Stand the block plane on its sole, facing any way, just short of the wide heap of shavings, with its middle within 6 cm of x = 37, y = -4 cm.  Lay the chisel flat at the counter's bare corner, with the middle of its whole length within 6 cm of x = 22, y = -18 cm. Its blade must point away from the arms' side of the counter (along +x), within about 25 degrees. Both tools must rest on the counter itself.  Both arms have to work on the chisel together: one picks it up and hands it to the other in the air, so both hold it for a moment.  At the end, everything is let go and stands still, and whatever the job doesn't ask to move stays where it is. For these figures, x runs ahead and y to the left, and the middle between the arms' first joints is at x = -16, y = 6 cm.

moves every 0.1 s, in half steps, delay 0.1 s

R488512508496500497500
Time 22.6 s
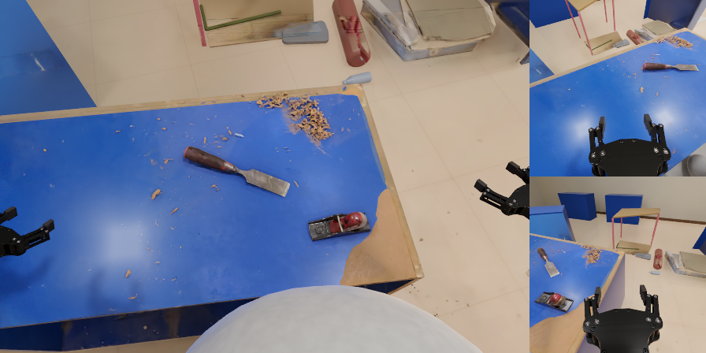C562 R607645327456527586589497546071e602660206 L396647306525557578595501470070e404646189

R477522514493500496500
R452538523486494479500
R439552530479490463500
R425554527475482452500
R424552523474478448500
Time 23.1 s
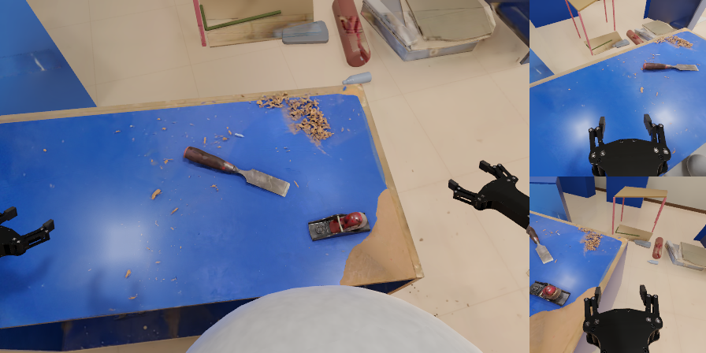C562 R598655333460545580585487550071e608656209 L396647306525557578595501470070e404646189

R425548515472472447500
R427542509472470449500
R429534506471468451500
R432528502473466452500
R437522499473462454500
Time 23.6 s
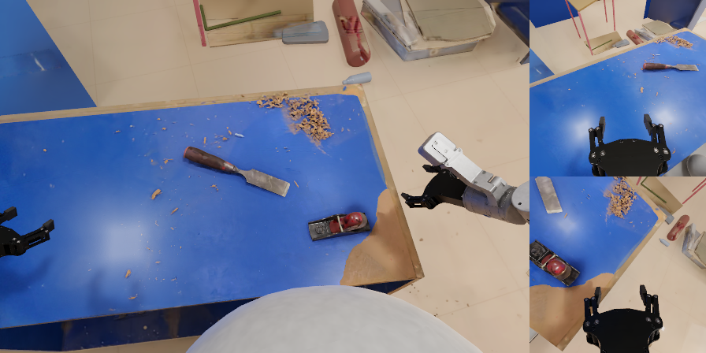C562 R579669334471580553560472575071e628637228 L396647306525557578595501470070e404646189

R439516498472462457500e509416645
R438508495470458457500e477454652
R422506490466452456500e455454668
R404504480460444455500e441412686
R394500470457436452500e418366697
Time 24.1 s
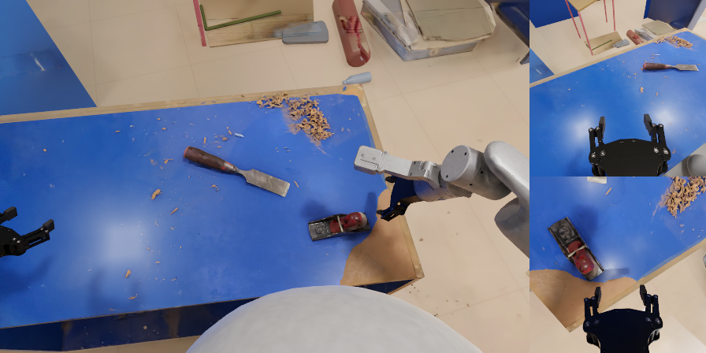C562 R564677329481595525529481594071e629622254 L396647306525557578595501470070e404646189

R394494458463432453500e409352683
R398488450469430455500e396348666
R427484460483444462500e411368624
R452480476498460471500e432400580
R479478504506484489500
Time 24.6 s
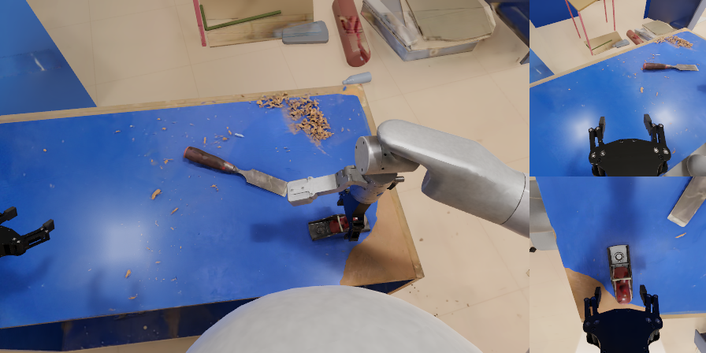C562 R543680318497600498488502599071e616606281 L396647306525557578595501470070e404646189

R492492500
hold
hold
R502514502
R502528502500498500500
R502550500
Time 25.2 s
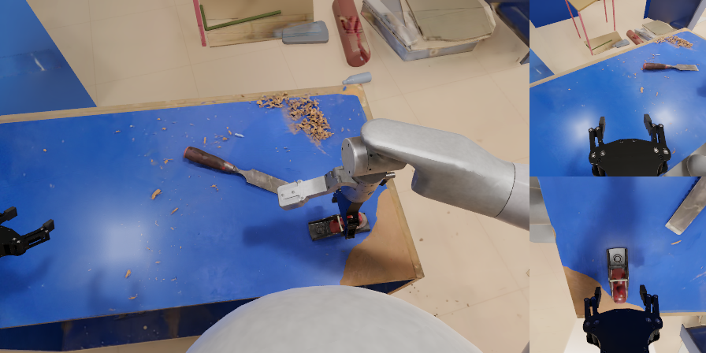C562 R541680319500600500484500599071e612602285 L396647306525557578595501470070e404646189

R504564503500496498500e490510508
R502560498e490502508
R502542500
R500528500
R501524496
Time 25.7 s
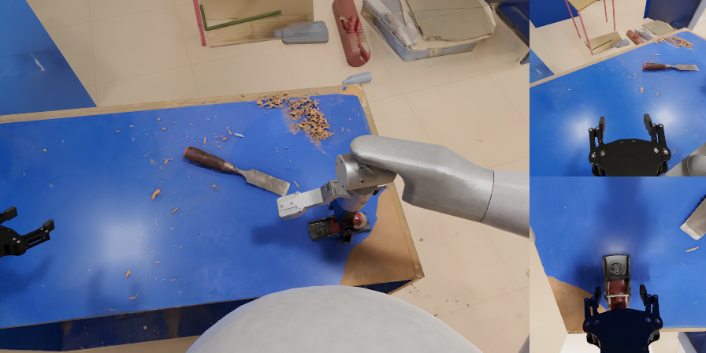C562 R541692319500600501482499598071e611604286 L396647306525557578595501470070e404646189

R500512498
R500506498e497492504
Re497490504
R499498504
hold
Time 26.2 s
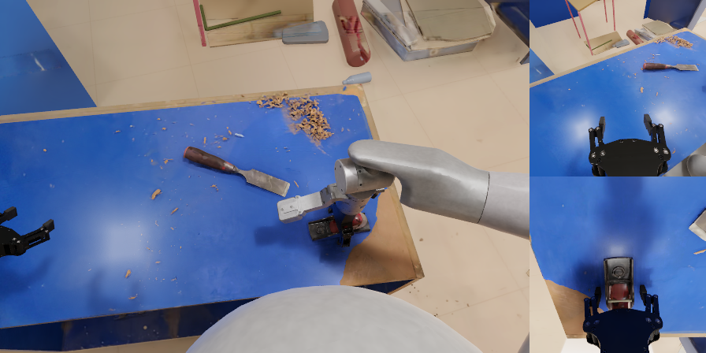C562 R542694319501600500482500598071e610604286 L396647306525557578595501470070e404646189

hold
hold
hold
R500500500500500500460 L510506512498500502486
R500500500500500500460 L520514522495500503486
R500500500500500500460 L545524548492514517491
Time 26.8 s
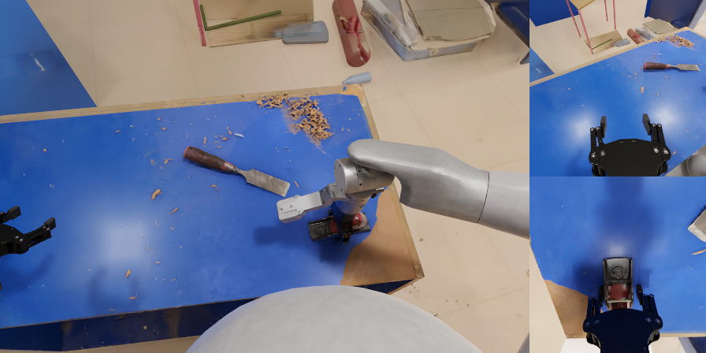C562 R541694319500600500482500598052e610604287 L397648307524559578595501470062e403645191

R500500500500500500460 L561534568490524531500
R500500500500500500460 L570538574488534540500e428424563
R500500502500500500460e497482504 L573540572487540544500e423396576
R500486502e498472502 L566540567484542546500
R502472502 L561536562485544544500
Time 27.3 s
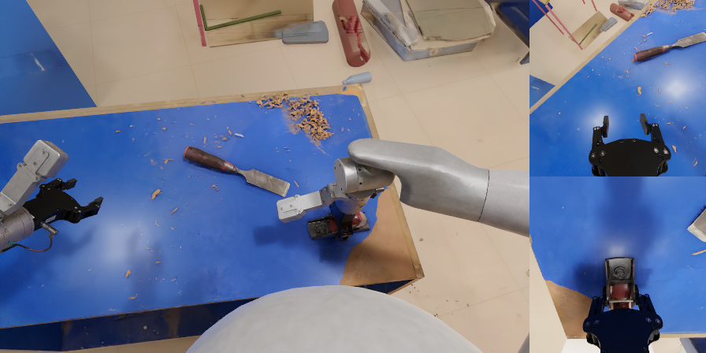C562 R541694319500600500482500598045e610602287 L414658324523573565580524446057e390632206

R500440510502506500490 L553532560485546544500
R501416515500512500490 L559532569484552546500e512516648
R494426566502522502490 L577526581484562546500e527520667
R489446610504532501490 L587524583484566546500e538502671
R470472625504538501490e425476546 L584520579486564540500e547486657
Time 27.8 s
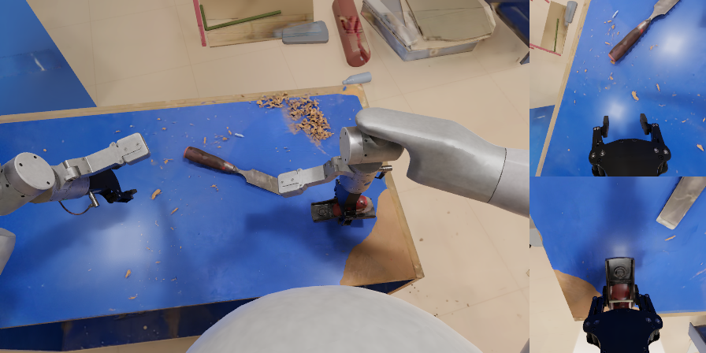C562 R542680327501600499494501600045e607596288 L427668337518587545542535416057e388625234

R447486616502538500490e405486554 L576518569486556530500
R433502609503536496490 L572524566485552525500
R417516595500534500490 L580528566483552523500
R416532570498528502490 L579526563484548519500
R425538556498524502490 L575524563486544518500
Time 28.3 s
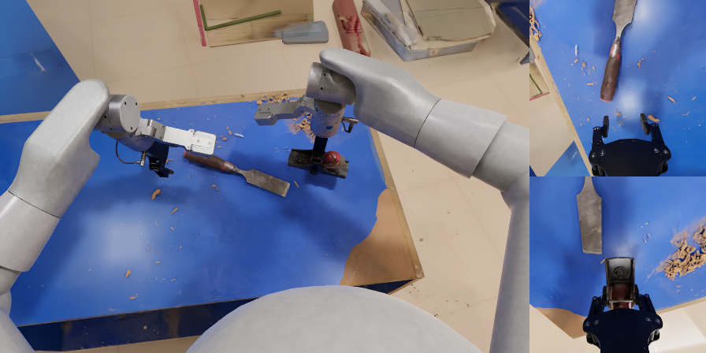C562 R528680355501600500527500596045e584596300 L448676354513596523485525404057e404619267

R452538527500512500490e426518511 L556516546491530512500
R476536507e462508504 L539510530494518507500
R497516505 L518506514497508504500e528480520
R499504504 L507502504e511484508
R498500500 L495498503
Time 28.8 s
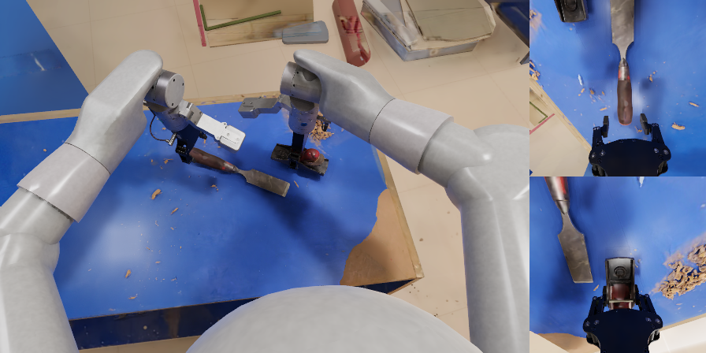C562 R520687361501600500535500594045e570601303 L459679362510598515464517408057e419612281

hold
hold
hold
R500508498498502502490 L502512502
R500520498 L504526503
R498526498 L504546501498498500500
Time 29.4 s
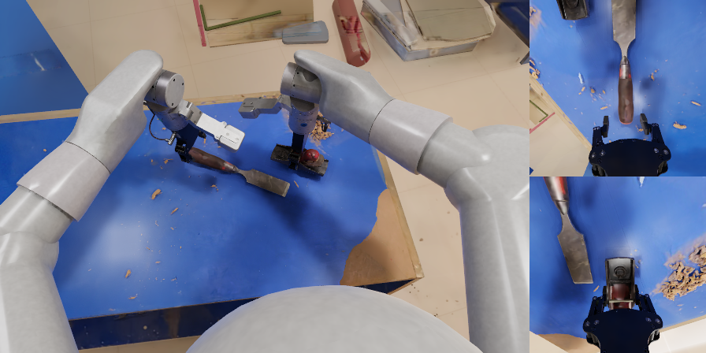C562 R520688361500600499535500594045e569601303 L459680363509598516464518408057e420611282

R496528497 L502558502e511506506
R496522499 L502552500e511498506
R498516500 L497538504
R498508500 L501524504
Re494488501 L502522500
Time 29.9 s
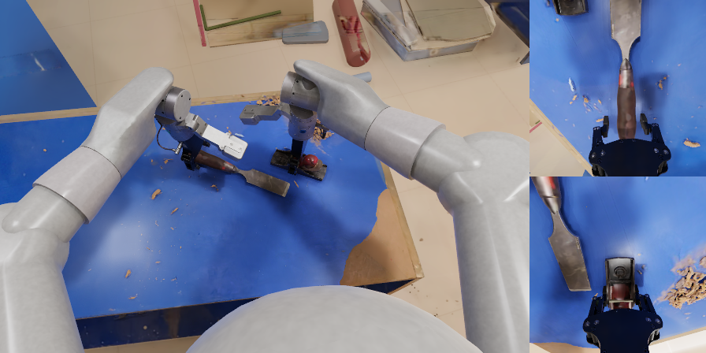C562 R520694360500600499535501594045e569605303 L459691364509598515465517408057e422613283

Re494486501 L502512500
L500506500e502492502
Le500490502
hold
hold
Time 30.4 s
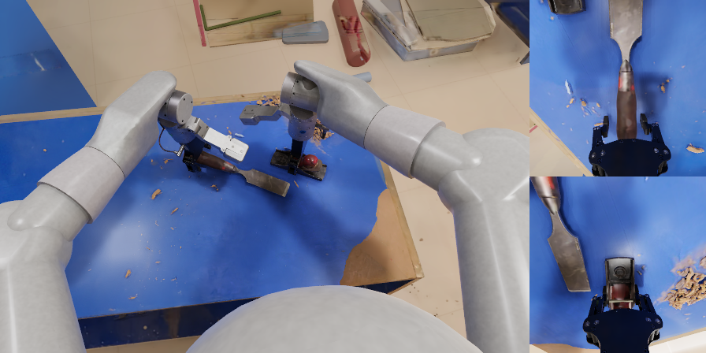C562 R520694360500600499535501594045e568603303 L460694364509598515465517408057e423613283

hold
hold
hold
R500500500500500500515 L500500500500500500460
R500500500500500500515 L500500500500500500460
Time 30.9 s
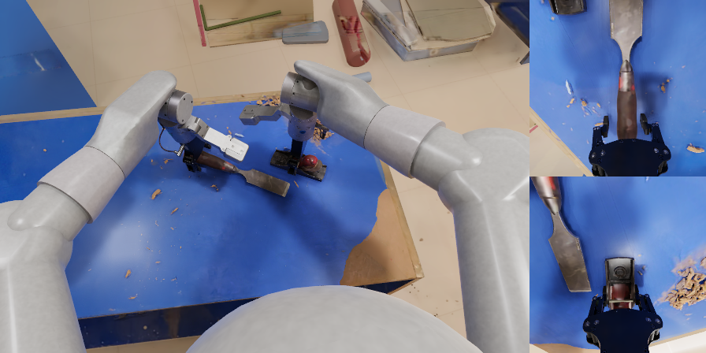C562 R519694360500600499535501594046e568603303 L460693364509598515465517408051e423613283

R500500500500500500513 L500500500500500498460
L500500500500500498467
L500500500500500500467
L500500500500500500467
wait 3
R500488500
R500474500
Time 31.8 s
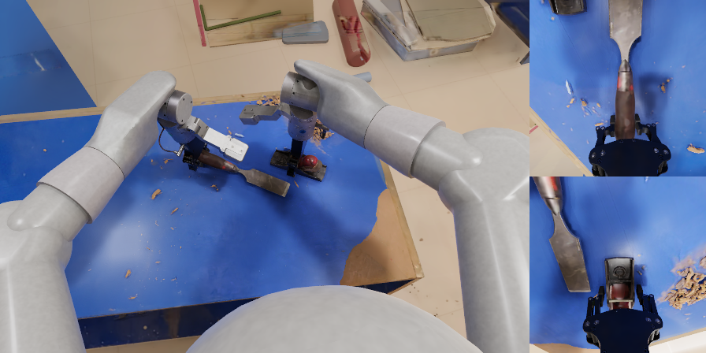C562 R519694360500600499535501594059e568602303 L460694364510598515465517408034e423612283

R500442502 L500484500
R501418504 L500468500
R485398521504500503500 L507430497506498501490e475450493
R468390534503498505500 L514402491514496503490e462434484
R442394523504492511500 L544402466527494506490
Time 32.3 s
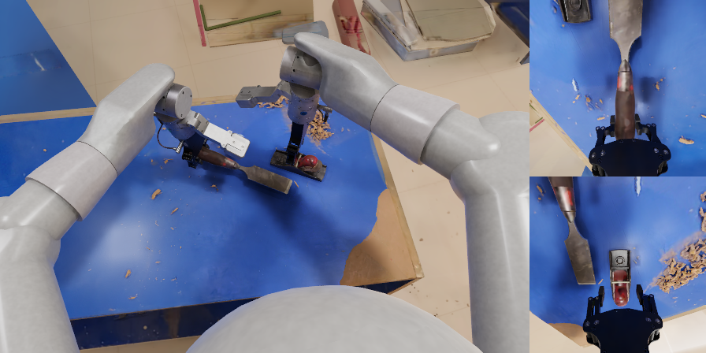C562 R517677361498600498535503594059e568593302 L461685363509598517466519408034e420608282

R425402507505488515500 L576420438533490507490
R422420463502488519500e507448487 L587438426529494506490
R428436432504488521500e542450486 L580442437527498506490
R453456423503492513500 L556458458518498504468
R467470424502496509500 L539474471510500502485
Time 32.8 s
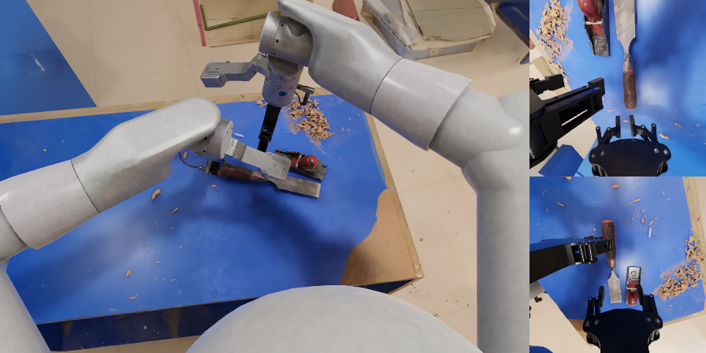C562 R499658353484599499526505596059e566582300 L477667349501591541472539412008e413598277

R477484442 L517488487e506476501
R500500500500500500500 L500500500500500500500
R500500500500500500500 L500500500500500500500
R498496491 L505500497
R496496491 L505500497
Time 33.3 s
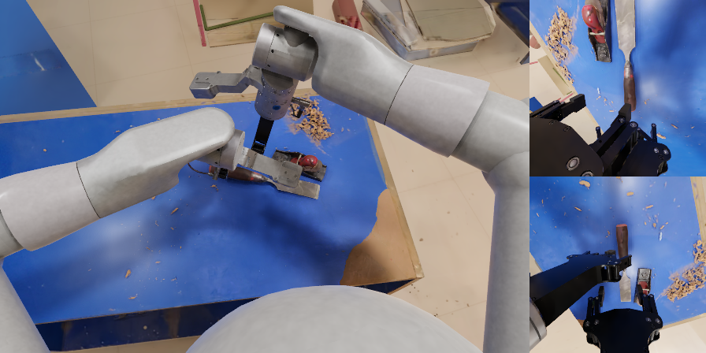C562 R496655345482598500524504597059e571581299 L481665347501590544472542414000e413595278

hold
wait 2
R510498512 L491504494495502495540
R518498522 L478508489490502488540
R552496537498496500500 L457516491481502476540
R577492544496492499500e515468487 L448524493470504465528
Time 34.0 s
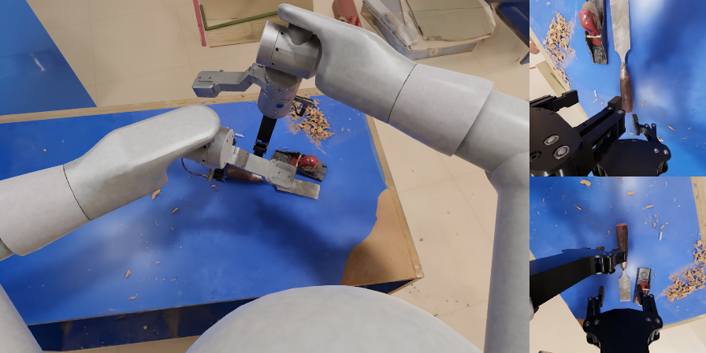C562 R498655347482598499523505597059e573581299 L479666345508592538473539412035e410597275

R595486536498494500500e534466483 L447536511464502458515
R598482518498494498500 L456546526462504455507
R576486506 L471550539464502458500
R547490502 L488548547467502463500
R521494498 L502538539479502475500e564524548
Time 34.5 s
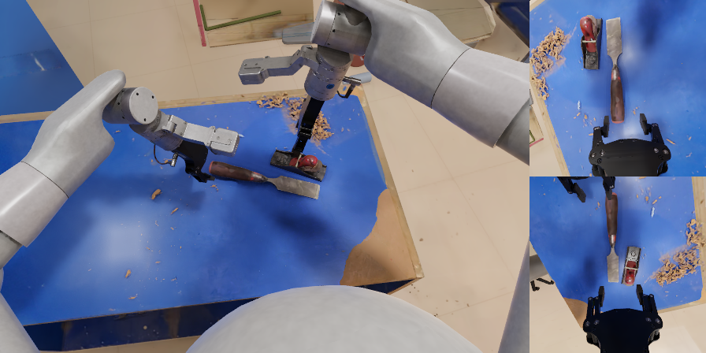C562 R518653353483598495518508598059e580575295 L471676349545589507478518404056e407608273

R508498500 L504530531487500485500e555512538
Re495486495 L497516516495502497500
Re495486495 L495506505
R502496500
hold
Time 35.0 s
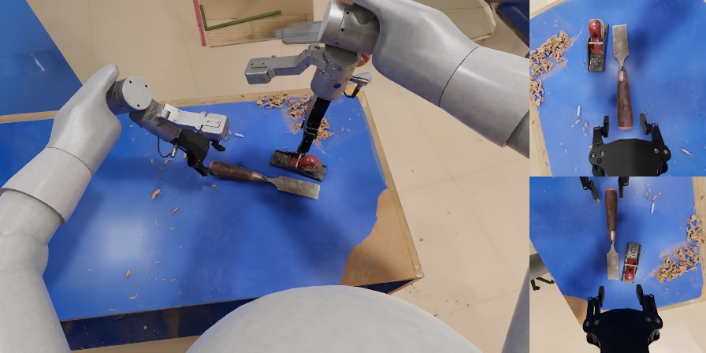C562 R520653352483598495518508598059e581573294 L472680354554584499479512403056e417611280

hold
hold
hold
hold
hold
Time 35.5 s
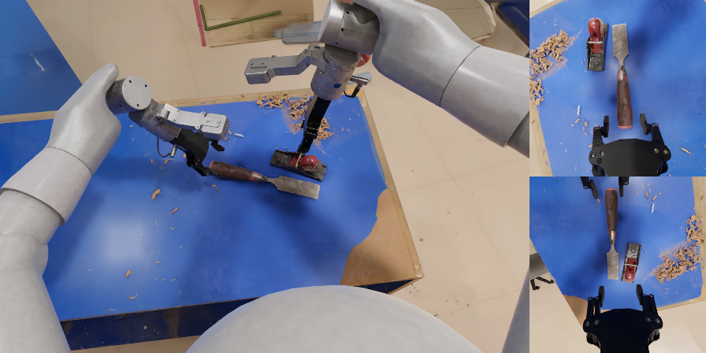C562 R520652352483598495518508598059e581573294 L471680354554584499478512403056e417611280

hold
L508512502
L514524501498498500500
L523540499
L527550497
L525546497
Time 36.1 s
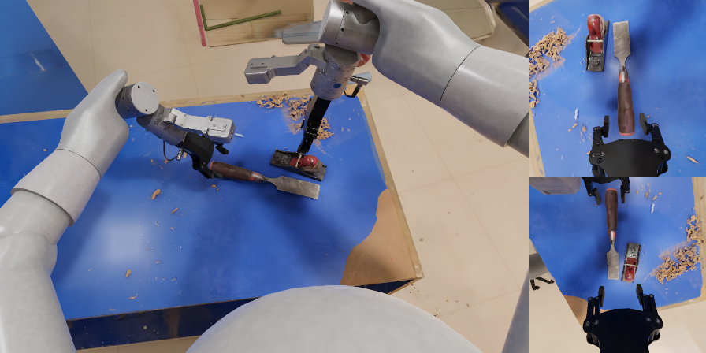C562 R520652352483598495517508598059e581573294 L474686354554584499479512403056e419613281

L521534498
L516524499e509498506
L513518499e507494506
L502510500
hold
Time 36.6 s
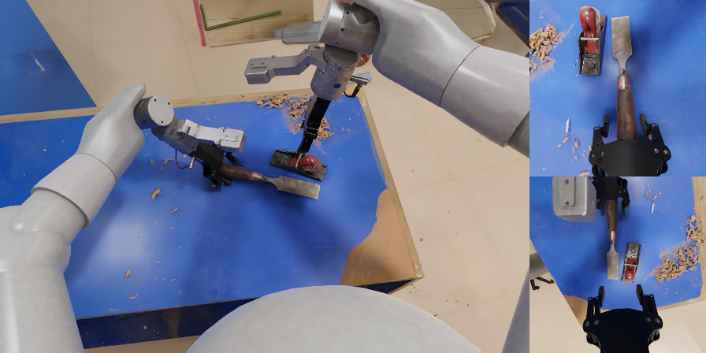C562 R520652352483598495517508598059e581573294 L479693354554584498479511403056e422615282

hold
hold
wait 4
L500500500500500500460
L500500500500500500460
L500500500500500500460
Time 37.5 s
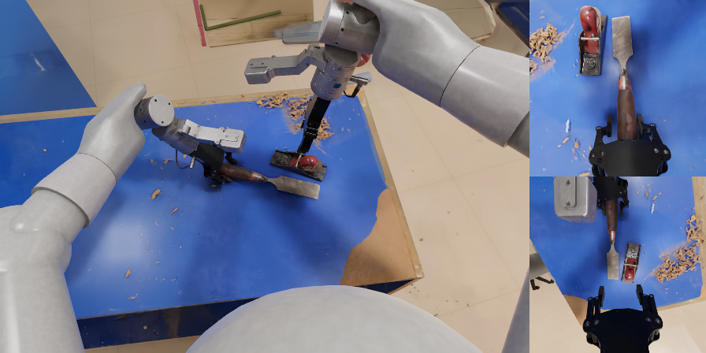C562 R520652352483598495517508598059e581573294 L479693354554584498479511403039e422615282

L500500500500500500467
L500500500500500500466
L500500500500500500466
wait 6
L500494498
L500490498
L498478498
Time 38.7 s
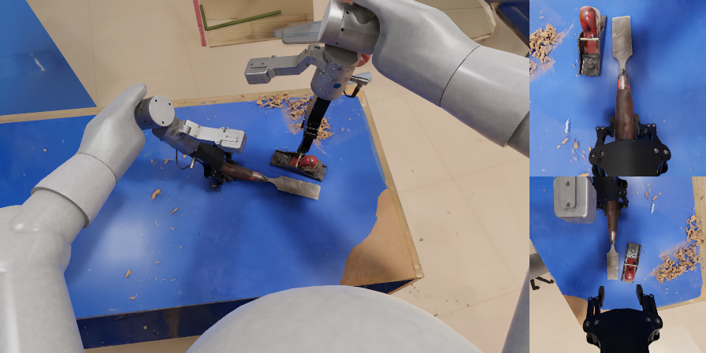C562 R520652352483598495517508598059e581573294 L479693353554584498479511403035e422615282

L496466497
L498460498
L498460498
L500468498
L500478500e492474498
